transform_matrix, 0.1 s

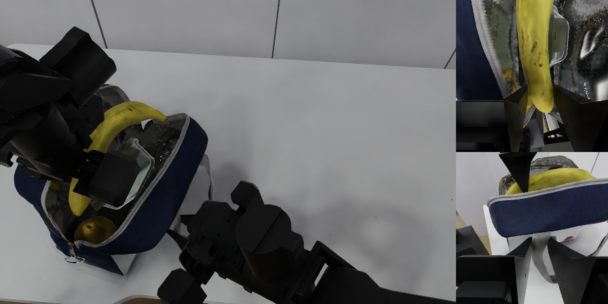R 205 34 143, 48 80 -35, 86 -51 0, 17. L 252 175 180, 17 3 -99, -28 -96 -8, 28. Camera -32 -49 673, 57 3 -82, 6 -100 0
right matrix: 0.180 0.859 0.480 0.205 0.305 -0.512 0.803 0.034 0.935 0.002 -0.354 0.143; gripper: 0.017
left matrix: 0.946 -0.278 0.169 0.252 -0.287 -0.957 0.033 0.175 0.153 -0.080 -0.985 0.180; gripper: 0.028

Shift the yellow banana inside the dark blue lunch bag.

right matrix: 0.180 0.859 0.480 0.205 0.306 -0.512 0.802 0.034 0.935 0.002 -0.355 0.143; gripper: 0.000
left matrix: 0.942 -0.282 0.180 0.248 -0.289 -0.957 0.013 0.165 0.169 -0.064 -0.984 0.188; gripper: 0.016
